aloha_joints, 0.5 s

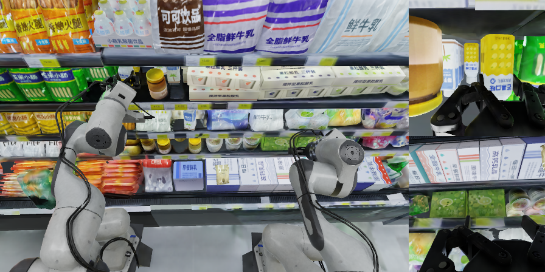R joints -4 -63 -6 -161 -4 127 -9, 350 -425 605, 48 -1 -88, -3 100 -2, 87. L joints 15 -48 -22 -150 -5 181 -14, 502 302 839, 97 8 -22, -8 100 -1, 49. Camera -134 -28 1462, 52 2 -85, 7 -100 2
[0.265, -0.843, -0.391, -2.610, -0.080, 3.152, -0.249, 0.56, -0.068, -1.095, -0.107, -2.815, -0.067, 2.225, -0.163, 0.99]

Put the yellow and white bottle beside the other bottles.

[0.354, -0.714, -0.447, -2.518, -0.061, 3.210, -0.252, 0.11, -0.068, -1.095, -0.107, -2.815, -0.067, 2.225, -0.163, 0.99]
